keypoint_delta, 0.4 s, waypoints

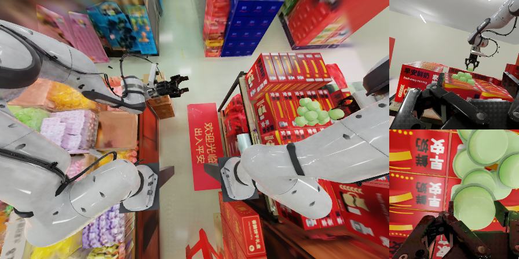R 871 599 264, -1 100 0, -20 0 98, 63. L -5 536 395, 96 -25 8, 2 -26 -96, 88. Camera 1094, 5 97 26, 100 -5 0

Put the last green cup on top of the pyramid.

R463483522495500539509501459 L500500500500499495500501504
